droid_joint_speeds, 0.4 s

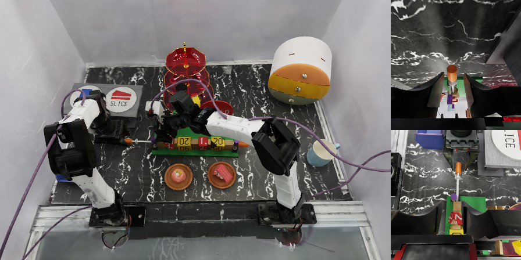R joints 52 114 84 -4 -32 -19, 273 164 132, 3 88 -48, 100 -4 0, 40. L joints 11 101 67 -57 6 -78, 300 308 50, 1 -10 -100, 100 -4 1, 40. Camera -189 3 940, 51 1 -86, -1 -100 -2

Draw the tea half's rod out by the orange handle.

[0.00, 0.00, 0.01, -0.01, 0.01, 0.01, 0.58, 0.01, -0.01, -0.02, 0.01, 0.01, 0.01, 0.57]
